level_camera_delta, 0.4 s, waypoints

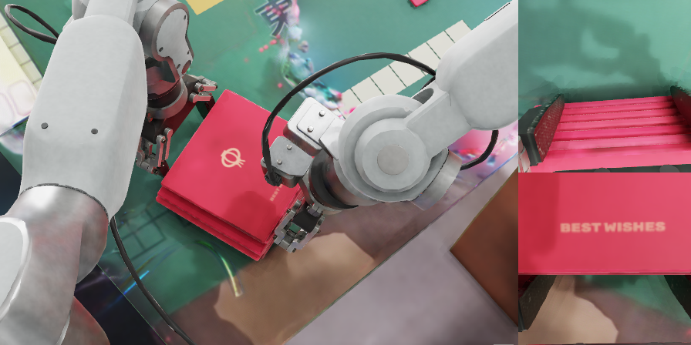R 48 989 323, -20 97 12, 53 0 85, 85. L -86 992 405, 16 98 -10, 54 0 84, 85. Camera 999, 0 94 35, 100 0 0

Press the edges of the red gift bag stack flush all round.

R557443512494549494499 L439440487506548506499
